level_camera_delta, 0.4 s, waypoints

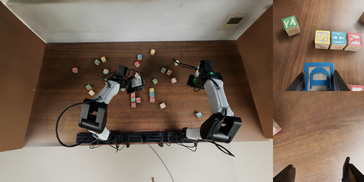R 367 803 299, 7 97 23, 96 -1 -29, 55. L 21 837 286, 73 68 7, 13 -4 -99, 29. Camera 933, 0 95 30, 100 0 0

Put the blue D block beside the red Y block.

R500500500500500500501 L539503448502508499471
